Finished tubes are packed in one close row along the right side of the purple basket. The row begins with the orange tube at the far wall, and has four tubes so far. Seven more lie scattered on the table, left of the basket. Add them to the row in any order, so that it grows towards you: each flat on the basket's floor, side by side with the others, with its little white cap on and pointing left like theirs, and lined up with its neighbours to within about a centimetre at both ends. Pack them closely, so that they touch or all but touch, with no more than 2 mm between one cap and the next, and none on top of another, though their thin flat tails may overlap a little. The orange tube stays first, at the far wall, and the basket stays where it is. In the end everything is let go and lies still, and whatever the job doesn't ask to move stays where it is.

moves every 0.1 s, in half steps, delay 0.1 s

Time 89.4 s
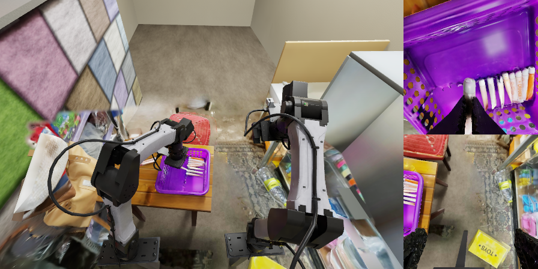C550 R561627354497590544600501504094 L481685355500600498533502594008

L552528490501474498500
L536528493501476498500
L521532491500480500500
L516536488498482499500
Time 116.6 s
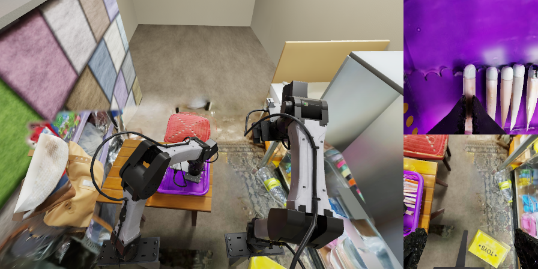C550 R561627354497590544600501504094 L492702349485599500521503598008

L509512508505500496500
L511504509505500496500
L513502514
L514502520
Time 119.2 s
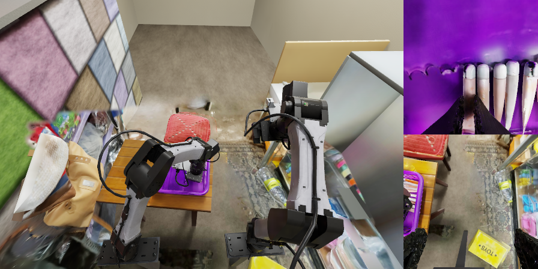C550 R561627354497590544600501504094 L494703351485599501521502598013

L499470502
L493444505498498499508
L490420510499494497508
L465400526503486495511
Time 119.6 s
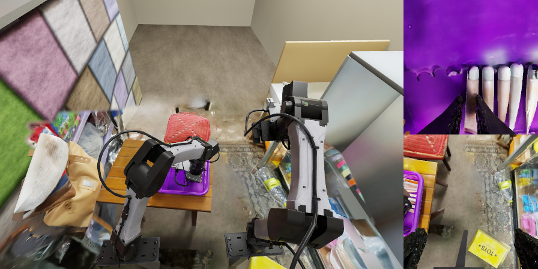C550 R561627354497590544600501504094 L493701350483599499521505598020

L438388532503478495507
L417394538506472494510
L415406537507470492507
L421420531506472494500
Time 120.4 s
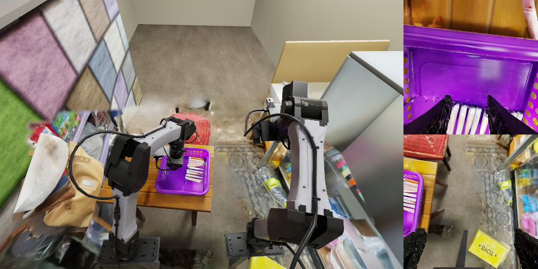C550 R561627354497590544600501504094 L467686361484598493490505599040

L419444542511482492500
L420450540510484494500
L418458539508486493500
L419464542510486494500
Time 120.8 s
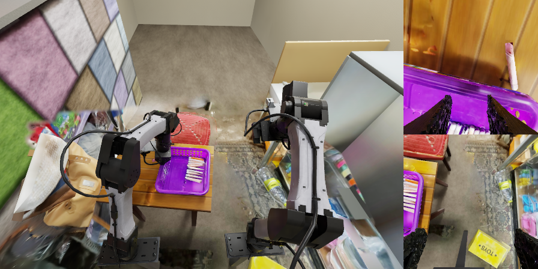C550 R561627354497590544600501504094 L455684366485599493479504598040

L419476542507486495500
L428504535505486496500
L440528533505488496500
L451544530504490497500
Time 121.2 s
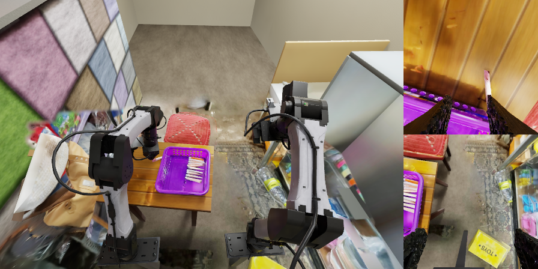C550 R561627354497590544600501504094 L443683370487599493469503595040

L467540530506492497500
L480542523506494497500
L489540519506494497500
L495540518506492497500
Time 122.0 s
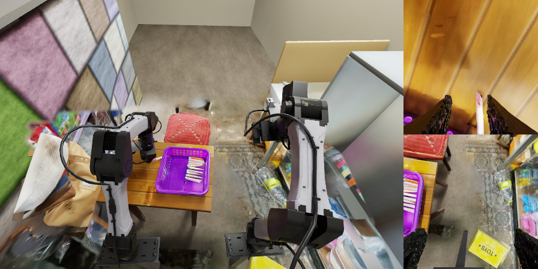C550 R561627354497590544600501504094 L439694372487599492463503593040

L495526513506490497500
L498526512506492497500
L498522512505492496500
L498516512505494496500
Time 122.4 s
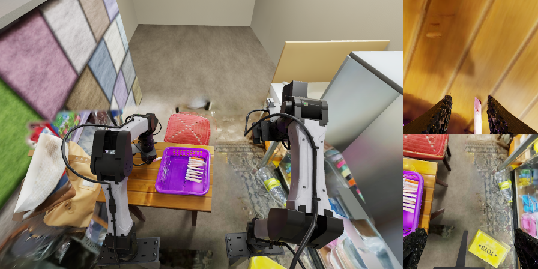C550 R561627354497590544600501504094 L438697372487599492461502592040

L496510511505494496500
L496508511505496496500
L496506511505496496500
L496506511505496496500
L496506511505496496500
L496506511505496496500
L496506511505496496500
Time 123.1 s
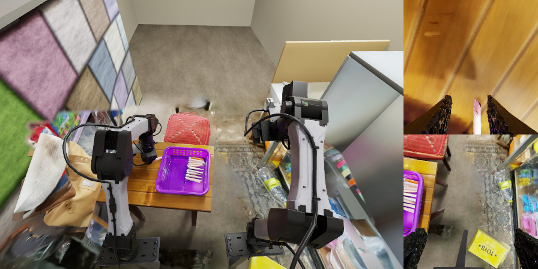C550 R561627354497590544600501504094 L438697373487599492460502592040

L497506510505496496500
L502504505505498496500
L505502503
L506502501
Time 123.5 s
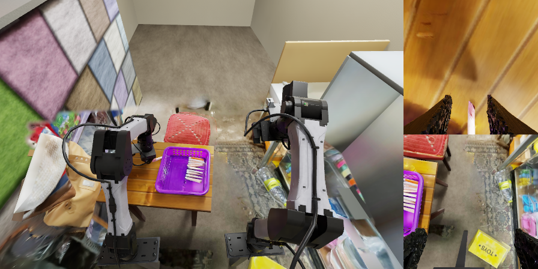C550 R561627354497590544600501504094 L437698374488599494459501591040

L506498501
L506498501
L505498498
L505498498
L505498498
L504498500
L504498500
L504496500
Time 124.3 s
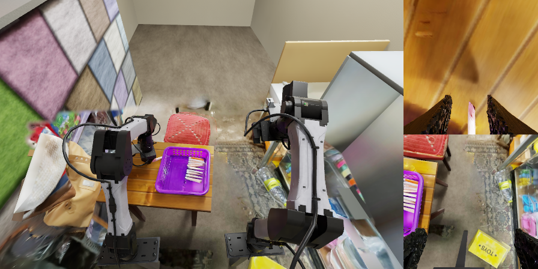C550 R561627354497590544600501504094 L437698374488599494459501591040

L504496500
L504496500
L504496500
L503496499
L503496499
L502496501
L502496501
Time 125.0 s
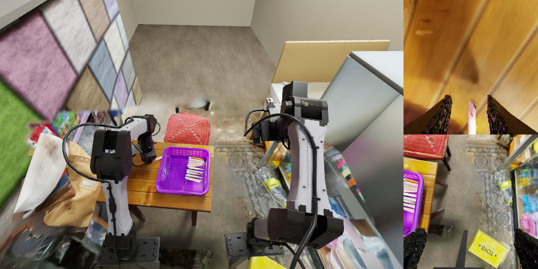C550 R561627354497590544600501504094 L438698374489599494459501591040

L502496501
L503484502
L505472503
L516456509502508488495
L528442516505516475495
L544442525506522464492
L553446528506526460495
L544456520504522468500
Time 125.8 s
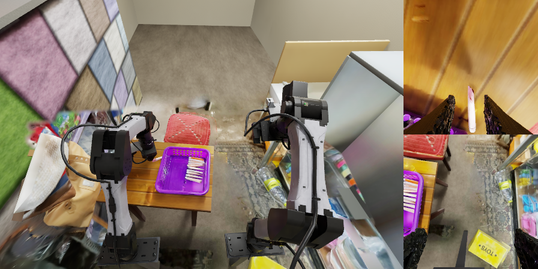C550 R561627354497590544600501504094 L442694377501600497464504593031

L542476515503522470495
L538494510501522473495
L535504511501520473500
L529506514501518478500
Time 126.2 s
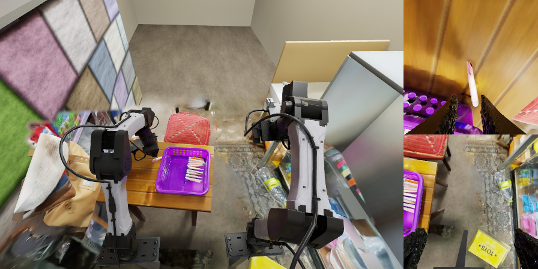C550 R561627354497590544600501504094 L448693379514599497473507596027

L521508516505516480494
L517506519508514482494
L513506521508514482500
L513510519508514482500
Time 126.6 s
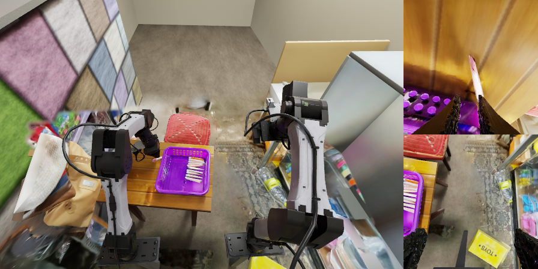C550 R561627354497590544600501504094 L450695379522598496478508597021

L513516514505514482500
L513514514507514483500
L510510510518556485500
L508506509530600487500
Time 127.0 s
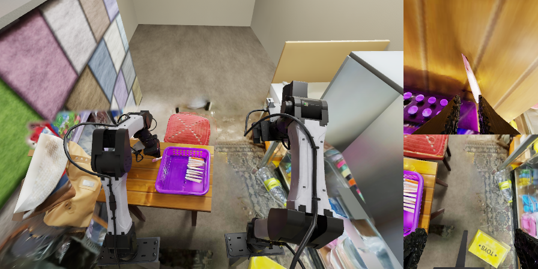C550 R561627354497590544600501504094 L451697380528596497492506600021

L506506506540634490500
L506504506546650492500
L506502506548658493500
L506502506550664494500
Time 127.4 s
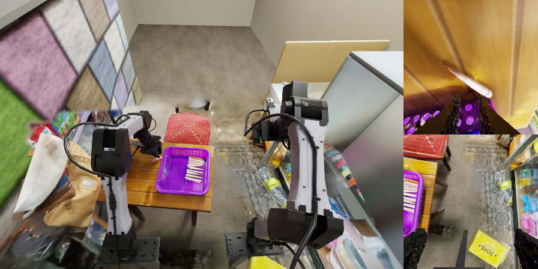C550 R561627354497590544600501504094 L451697380529596496549490587021

L504502505551666492500
L504502505552668493500
L504502505552668493500
L503502506551668494500
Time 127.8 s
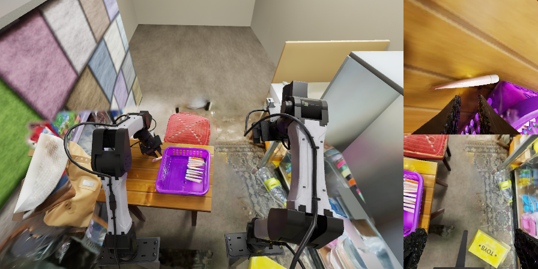C550 R561627354497590544600501504094 L451697379528596495594474524021

L505502507551668494500
L505502507552668493500
L505502507552668493500
L505502507552668493500
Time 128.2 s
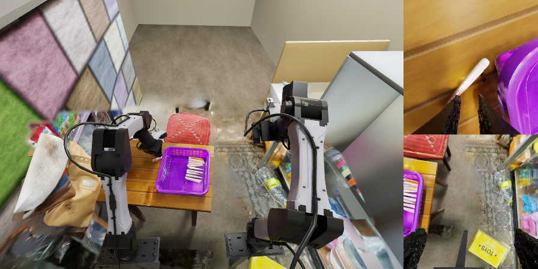C550 R561627354497590544600501504094 L450697380526596495580475446021

L505502507540624495500
L505502507525578496500
L505502507515542497500
L506502506509524496500
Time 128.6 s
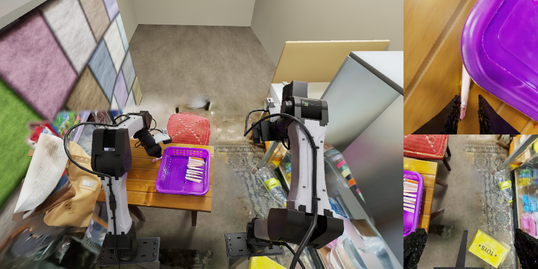C550 R561627354497590544600501504094 L450697380526597496545485412021

L506502506506516497500
L506502506504512497500
L506502506504508497500
L506502506504508497500
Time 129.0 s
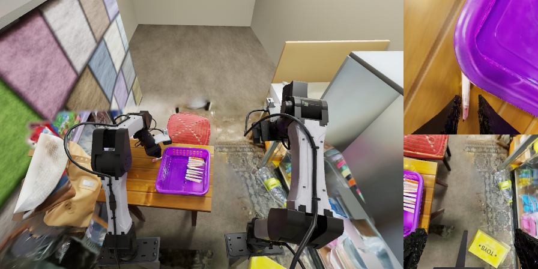C550 R561627354497590544600501504094 L450697380526597497542485411021

L506502506504506497500
L506502506504506497500
L504502505504506497500
L504502505504506497500
L504502505504506497500
L504502505504506497500
L504502505504506497500
L505502503
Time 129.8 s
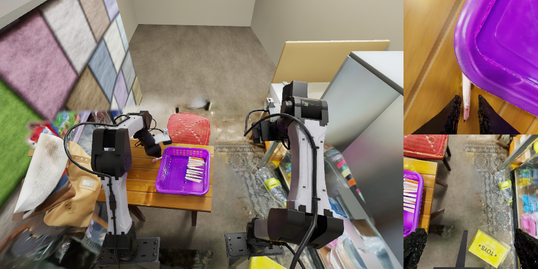C550 R561627354497590544600501504094 L450697381526597497541487410021

L505502503
L504500500
L504500500
L504500500
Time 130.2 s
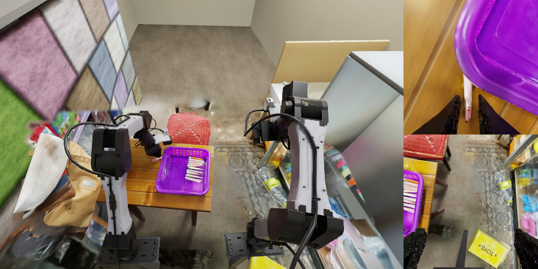C550 R561627354497590544600501504094 L450698381526596498540487409023

L504500500
L504500500
L504500500
L504500500
L504500500
L503504499508498493509
L501508498518496492509
L496506500528492491505
L492482518543490490500
L493478528536492493500
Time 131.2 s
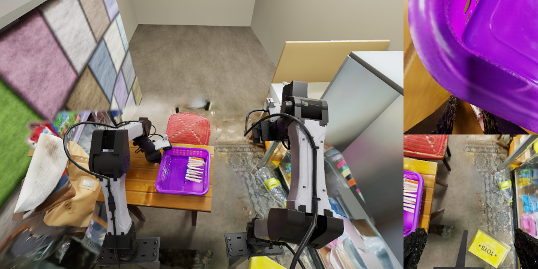C550 R561627354497590544600501504094 L450704376531595504541491409029

L495482534528494495500
L496486535519496499500
L500500500500500500500
L500500500500500500500
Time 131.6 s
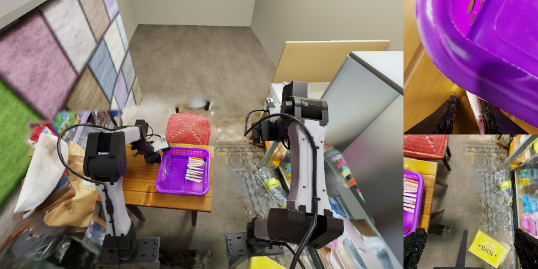C550 R561627354497590544600501504094 L450704378532594510542496409029

hold
hold
L500474500
L500448500
L497450505489502503491
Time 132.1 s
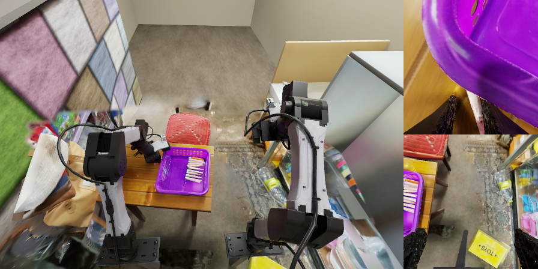C550 R561627354497590544600501504094 L450704377532594509542494409029

L496452516483504509491
L493464521477506512495
L492490498475504511500
L495502476476504510500
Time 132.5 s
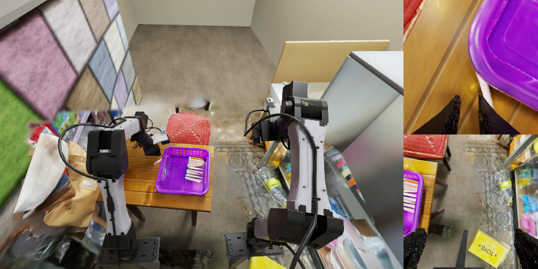C550 R561627354497590544600501504094 L449699383531595503541489409021

L498498471483504509500
L499490486491504508500
L498488495496504507500
L498488499498504508500
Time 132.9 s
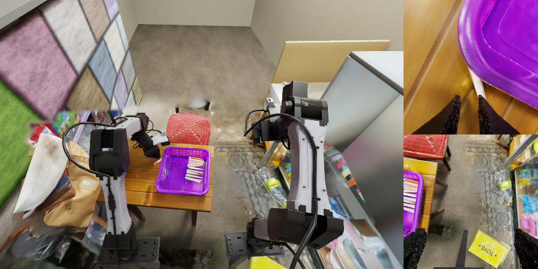C550 R561627354497590544600501504094 L449699380530595498541486410021

L500488500499502506500
L500488500499502506500
L500488500499502506500
L500488500499502506500
L500488500499502506500
L500488500499502506500
L499488502499502506500
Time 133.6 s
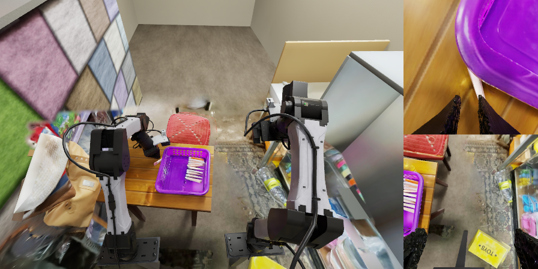C550 R561627354497590544600501504094 L449699380529596498540486410021

L499490502
L498494499
L497498498
hold
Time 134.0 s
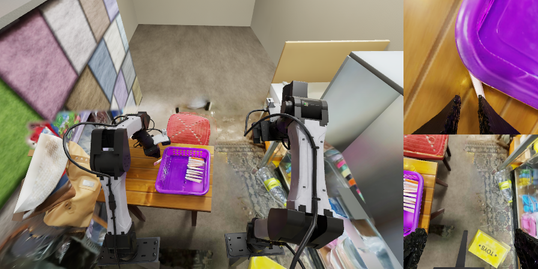C550 R561627354497590544600501504094 L449698380527596497540486409021

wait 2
L499498493498490499504
L501500487499484497500
L503500483497480496500
L502498480498476495500
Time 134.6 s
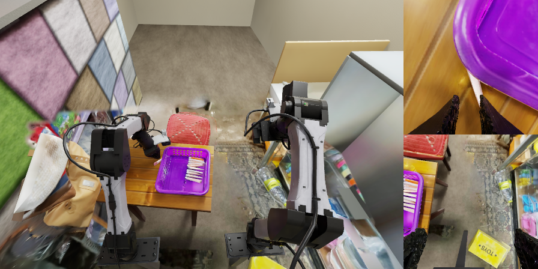C550 R561627354497590544600501504094 L449701377527596494544482412024

L503488490505472496500
L503480495508470493500
L503476504513476493500
L503474511513484493500
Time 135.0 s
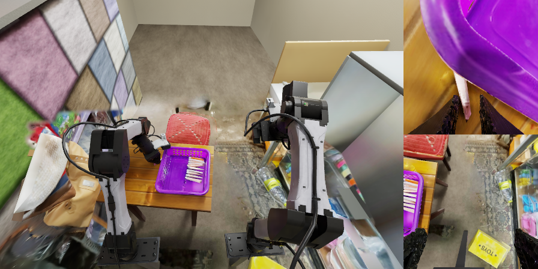C550 R561627354497590544600501504094 L449701374528596494552480417024

L506476515513490493500
L507478513511492492500
L505478512511492492500
L505478512511494492500
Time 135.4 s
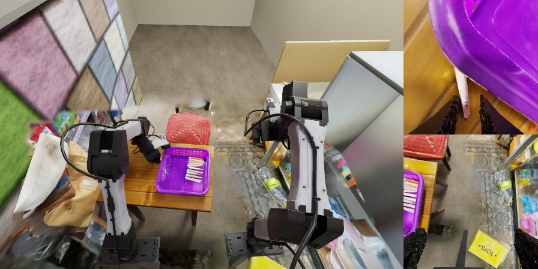C550 R561627354497590544600501504094 L449701374528596495553480418024

L506478510511494492500
L506478510511494492500
L506480510511494492500
L506478510511494492500
L506478510511494492500
L506478510510494494500
L506478510510494494500
L506478510511494492500
L504478509511494492500
L504478509511494492500
L506478510511494492500
L506478510510496494500
L506478510511496492500
L504478509511494492500
L504478509511494492500
L506478510511496492500
L506478510510496494500
L506478510510496494500
L506478510511494492500
L504478509511494492500
L503484511511494492500
L503490515510496494500
L505494516510496494500
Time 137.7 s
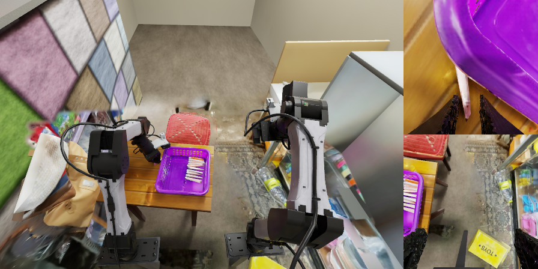C550 R561627354497590544600501504094 L449701375528596496554481418024

L504500514510496494500
L504506514510496494500
L503506511508494493500
L503512506507496492500
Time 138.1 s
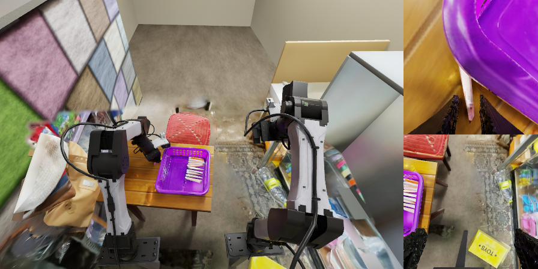C550 R561627354497590544600501504094 L449701376527596498554483418024

L503516504506496494500
L503518502504496493500
L503522502504496493500
L503524502504496493500
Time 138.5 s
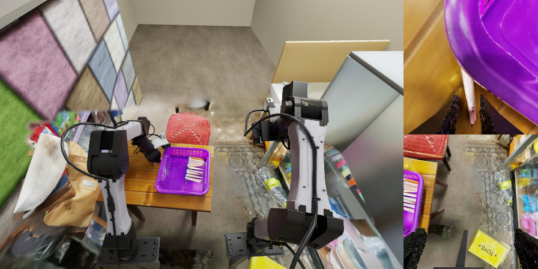C550 R561627354497590544600501504094 L449702376527596499554484417024

L504526500502496492500
L504522500501496494500
L504520500501496494500
L504516497501496494500
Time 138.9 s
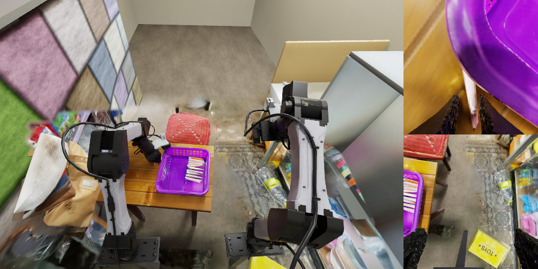C550 R561627354497590544600501504094 L449703376527596500554484417024

L503516499501496494500
L500500500500500500500
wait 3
L497504501500498500481
L497510501500498500481
L497508501500498500491
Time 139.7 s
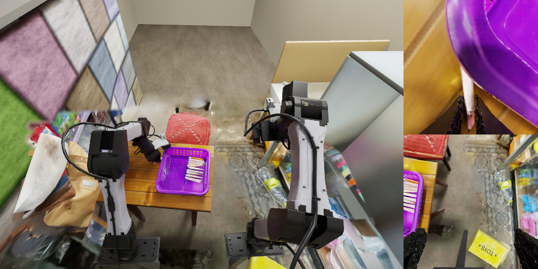C550 R561627354497590544600501504094 L449703376527596499554484417007

L497508501
L497506501
L497506501
L481496501
L466488504
L451474505
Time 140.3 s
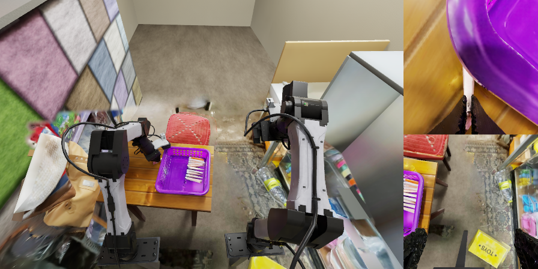C550 R561627354497590544600501504094 L448703376527596499554484417007

L440464505
L454444500
L476428493
L503400486499494506500
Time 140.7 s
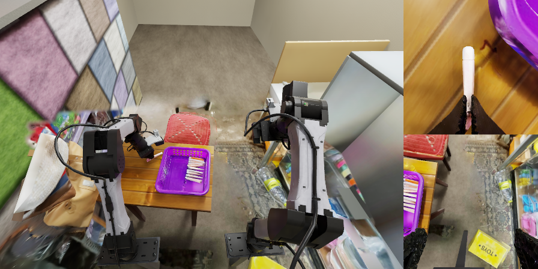C550 R561627354497590544600501504094 L441697378527596500555484418007

L516376479501482514500
L514392480490436513500
L511420488482396508500
L499456493471362502500
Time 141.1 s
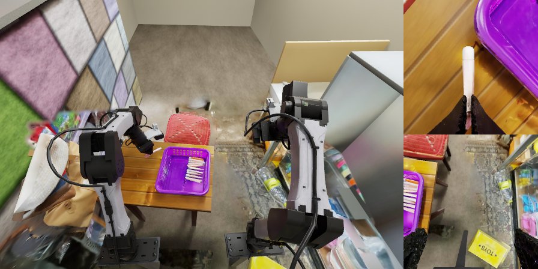C550 R561627354497590544600501504094 L443684376522597500577483438007

L495480493466346499500
L495482497466338499500
L495482502466334499500
L495480502466332499500
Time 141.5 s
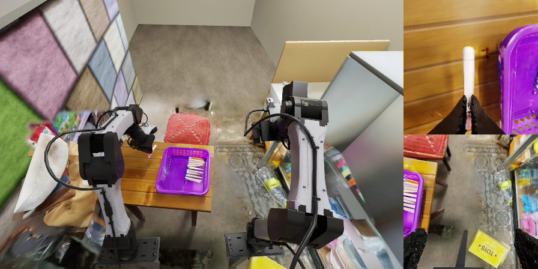C550 R561627354497590544600501504094 L443684375523597499597477501007

L495480502466332499500
L518468489479370504500
L541456477491408511500
L560444463500440516500
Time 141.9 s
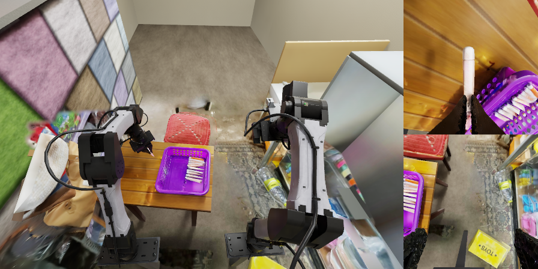C550 R561627354497590544600501504094 L446683374522598498576484564007

L548448467505462512500
L542464466507468513500
L541484459505468516500
L551494451503466520500
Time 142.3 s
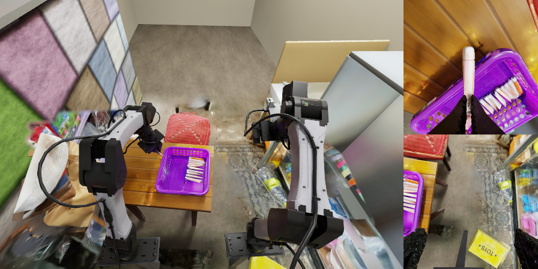C550 R561627354497590544600501504094 L458678366515599499566491574007

L547488469509474517500
L545488477514472515500
L543494476514470515500
L552500469515468518500
